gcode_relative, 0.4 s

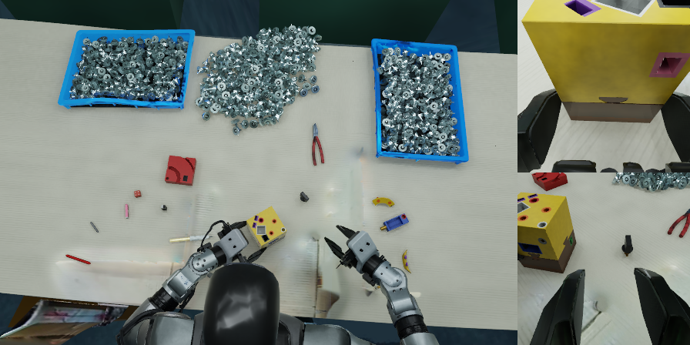R 240 -181 120, 62 68 -39, 73 -69 -4, 35. L 236 6 35, 53 -74 -41, -81 -58 -1, 72. Camera 42 -8 1158, 31 1 -95, 7 -100 1

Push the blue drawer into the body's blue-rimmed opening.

T1 G91 G1 X6.3 Y-27.8 Z-24.0 A-0.7 B2.5 C-27.4 S34.1
T2 G91 G1 X0.6 Y0.6 Z0.2 A0.0 B0.0 C0.0 S31.5
